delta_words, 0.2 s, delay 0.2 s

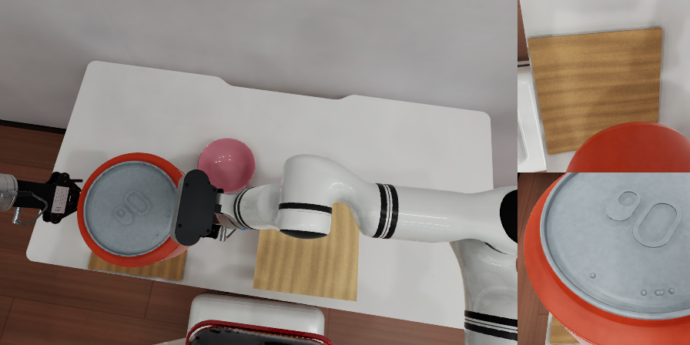R -108 665 119, -48 87 12, 11 -8 99, 0. L -331 659 142, 43 90 10, 14 -17 98, 0. Camera 829, 0 96 29, 100 0 0

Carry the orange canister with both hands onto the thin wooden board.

R left 82 down 4 away 5 tipaway 1 tipleft 4 L left 42 down 11 away 3 tipright 3
